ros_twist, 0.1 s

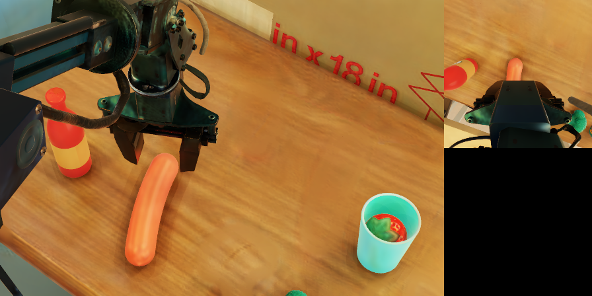R 288 80 71, -1 -1 -100, 45 -90 0, 38. Camera 25 -178 595, 46 34 -82, 59 -81 0

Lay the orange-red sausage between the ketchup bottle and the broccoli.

twist: {linear: {x: -0.001, y: -0.004, z: 0.000}, angular: {x: 0.00, y: 0.00, z: 0.00}}
gripper: {position: 0.037}
